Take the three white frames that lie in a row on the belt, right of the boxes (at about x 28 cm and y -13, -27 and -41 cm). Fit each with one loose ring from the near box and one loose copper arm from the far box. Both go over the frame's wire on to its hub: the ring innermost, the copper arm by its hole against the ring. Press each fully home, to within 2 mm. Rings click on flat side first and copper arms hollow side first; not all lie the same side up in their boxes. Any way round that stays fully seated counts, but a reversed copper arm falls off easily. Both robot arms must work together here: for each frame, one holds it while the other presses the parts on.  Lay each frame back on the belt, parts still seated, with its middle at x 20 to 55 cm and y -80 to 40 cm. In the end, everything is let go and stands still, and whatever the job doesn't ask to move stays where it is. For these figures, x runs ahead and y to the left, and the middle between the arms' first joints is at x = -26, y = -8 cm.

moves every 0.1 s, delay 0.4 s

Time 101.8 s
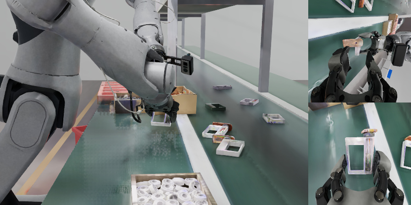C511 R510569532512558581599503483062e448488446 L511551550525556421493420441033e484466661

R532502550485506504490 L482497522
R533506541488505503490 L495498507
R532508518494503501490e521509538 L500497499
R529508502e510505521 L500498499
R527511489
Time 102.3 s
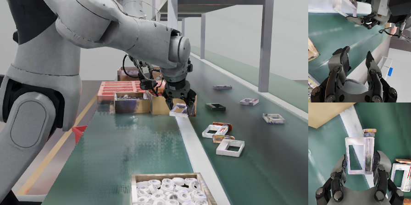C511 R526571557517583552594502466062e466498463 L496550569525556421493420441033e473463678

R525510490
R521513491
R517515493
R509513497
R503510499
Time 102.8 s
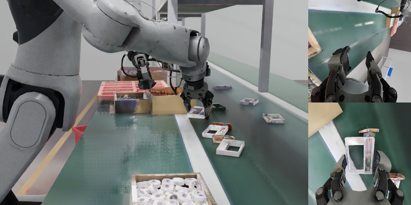C511 R541575561517587545593501463062e476501478 L496550569525556421493420441033e472463679

R500505502
R499503501
R499501501500500501515
R499501501500500500515
R499501501500500500512
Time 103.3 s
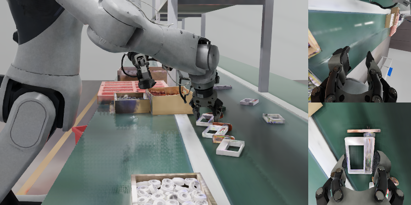C511 R547581559518588545592501462062e478501482 L496550569525556421493420441034e472463679

hold
hold
hold
hold
R497489494
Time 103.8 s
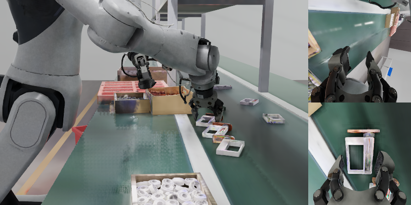C511 R547581559518588545592501462075e478501482 L496550569525556421493420441034e472463679

R495477489
R497468482500500493500
R498464480500500487500
R497479486500500492500e485499478
R499494494e493503493
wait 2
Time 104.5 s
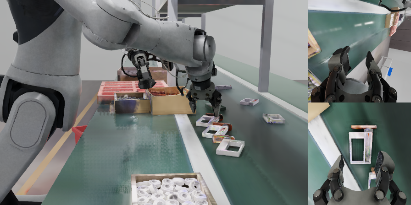C511 R545572555522587545593496462075e475499475 L496550569525556421493420441034e472463679

hold
hold
hold
hold
hold
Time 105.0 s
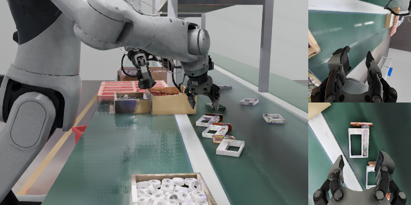C511 R544569553526585545592492462075e472499470 L496550569525556421493420441034e472463679

hold
hold
hold
hold
hold
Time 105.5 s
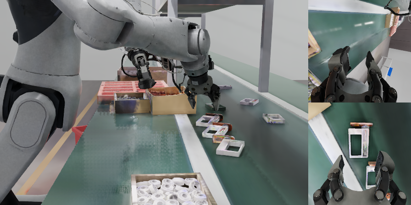C511 R544568553526585545592492462075e472499470 L496550569525556421493420441034e472463679

hold
hold
hold
hold
hold
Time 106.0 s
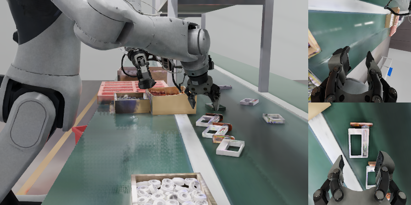C511 R544568553526585545592492462075e472499470 L496550569525556421493420441034e472463679

done
